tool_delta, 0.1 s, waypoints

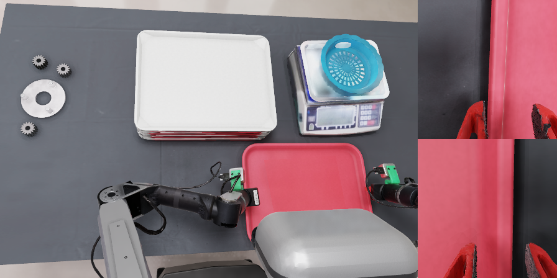R 678 961 120, -1 96 27, 100 0 4, 24. L 242 963 102, 44 85 30, 88 -47 4, 24. Camera 1010, 12 95 28, 99 -13 0

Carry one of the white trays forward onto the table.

R529478491499501501501 L533487481501500500501
